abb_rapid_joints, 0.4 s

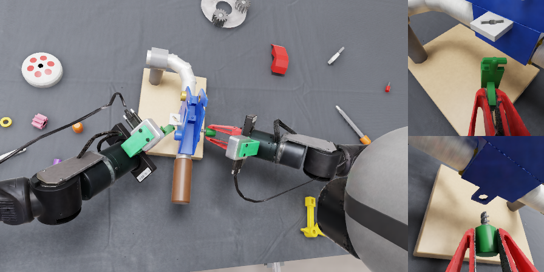R joints 0 142 -56 -90 -33 14, 364 7 91, 42 81 -40, 81 -14 57, 17. L joints 1 121 -44 90 34 -52, 351 137 96, 53 -67 -51, -81 -58 -7, 6. Camera 153 198 700, 31 -25 -92, -10 -97 24
T_ROB_R: MoveAbsJ [-0.4,142.1,-55.7,-90.2,-32.8,14.4], vmax, fine, tool0;
T_ROB_R: g_MoveTo 17.3;
T_ROB_L: MoveAbsJ [1.1,121.4,-44.2,90.3,34.3,-52.3], vmax, fine, tool0;
T_ROB_L: g_MoveTo 5.7;

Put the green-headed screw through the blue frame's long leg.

T_ROB_R: g_MoveTo 0.0;
T_ROB_L: MoveAbsJ [1.3,122.4,-45.0,91.6,33.5,-54.3], vmax, fine, tool0;
T_ROB_L: g_MoveTo 0.0;
